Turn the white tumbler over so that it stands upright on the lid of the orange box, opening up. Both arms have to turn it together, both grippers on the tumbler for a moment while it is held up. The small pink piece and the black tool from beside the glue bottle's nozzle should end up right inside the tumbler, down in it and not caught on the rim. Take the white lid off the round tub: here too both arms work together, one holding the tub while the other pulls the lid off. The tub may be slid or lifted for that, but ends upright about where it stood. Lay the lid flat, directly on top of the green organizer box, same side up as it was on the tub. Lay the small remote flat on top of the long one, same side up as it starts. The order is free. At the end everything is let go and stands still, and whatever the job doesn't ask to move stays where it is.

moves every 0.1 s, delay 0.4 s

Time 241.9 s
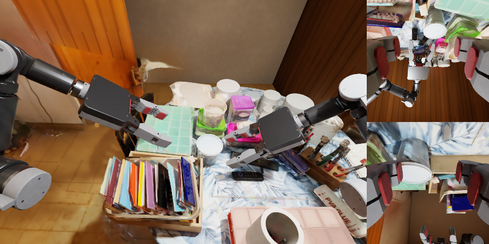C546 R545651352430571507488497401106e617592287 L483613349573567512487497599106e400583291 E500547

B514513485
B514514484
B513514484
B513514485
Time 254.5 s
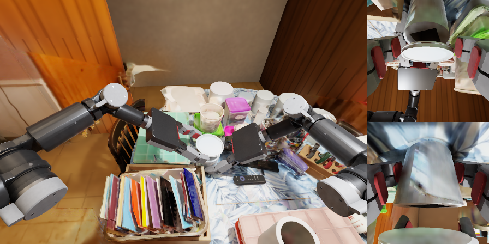C546 R526675355430571508487499401087e601589287 L516652354574567510489498599100e416574289 E500547

Le506488501
R500496500e501507498 L500498499
Re502509498
R500502501 L499503500e505492501
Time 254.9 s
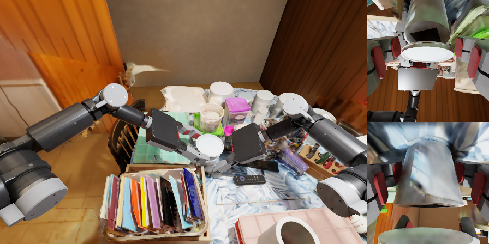C546 R526675355430571508487499401087e601589287 L516652354574567510489498599100e416574289 E500547

Le506488501
R499497499e501507498 L501496500
Re502512497
R500502500 L499504500e505492501
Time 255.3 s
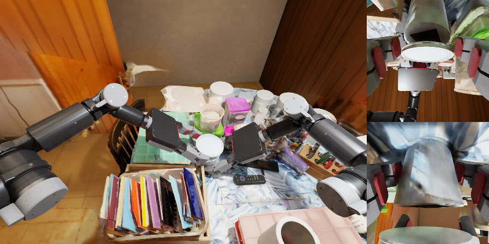C546 R526675355430571508487499401087e601589287 L516652354574567510489498599100e416574289 E500547

Le506488501
R499497500e501507499 L501496500
Re502511498
R500502500 L500503500e505492501
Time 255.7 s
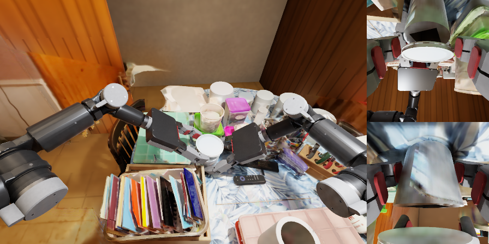C546 R526675355430571508487499401087e601589287 L516652354574567510489498599100e416574289 E500547

Le505488501
R499496499e501507498 L500497499
R500498500e502512497
L500503501e505491502
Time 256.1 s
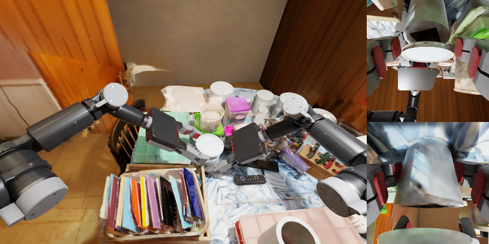C546 R526675355430571508487499401087e601589287 L516652354574567510489498599100e416574289 E500547

Le506488502
R500498499e502509498 L500498499
Re502511498
R500502502 L500503501e506491501
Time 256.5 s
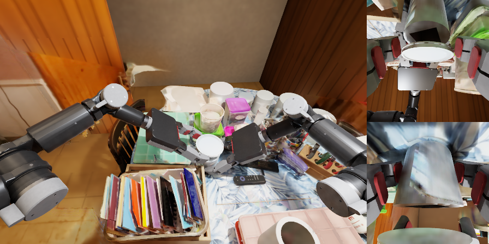C546 R526676355430571508487499401087e601589287 L516652354574567510489498599100e416574289 E500547

Le507486501
R500496499e502507498 L500496499
Re502511497 L501498500
R500503500 L499504500e505492501
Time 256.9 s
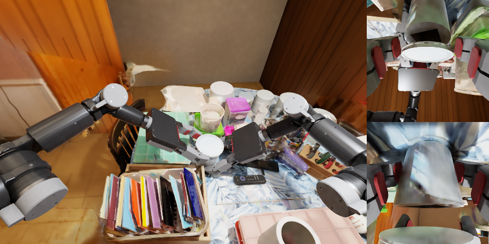C546 R526675355430571508487499401087e601589287 L516652354574567510489498599100e416574289 E500547

Le506488502
R499497500e502507498 L501496500
Re503512497
R500503500 L500504500e505492501
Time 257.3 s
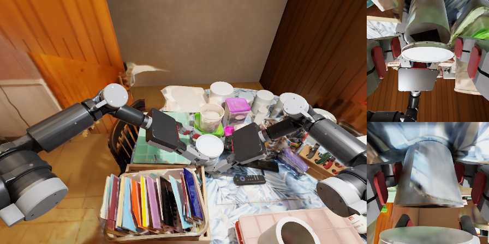C546 R526675355430571508487499401087e601589287 L516652354574567510489498599100e416574289 E500547

Le505488502
R500496500e501507498 L501496500
R500498500e502511497
L499503500e505492501
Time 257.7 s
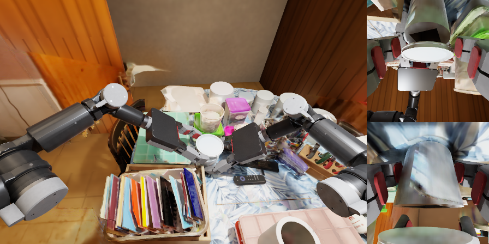C546 R526675355430571508487499401087e601589287 L516652354574567510489498599100e416574289 E500547

Le506488501
R499495500e502508498 L501496500
Re502512497
R500504500 L499504500e504492501
